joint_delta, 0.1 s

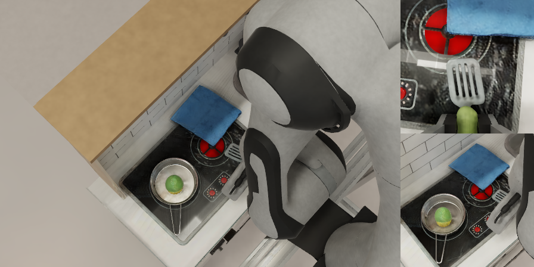R joints -3 35 -2 -167 -4 207 37, 280 -16 13, 7 1 -100, 12 -99 0, 18. Camera 181 251 1036, 21 -22 -95, -73 -68 0

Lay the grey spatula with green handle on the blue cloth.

R497472500493498479500495
